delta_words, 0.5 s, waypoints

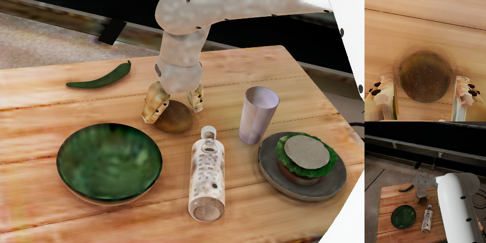R 69 687 783, 0 100 0, 88 0 48, 102. Camera 704, 9 67 74, 99 -13 0

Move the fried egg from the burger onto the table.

R up 25 tipaway 0 open 8
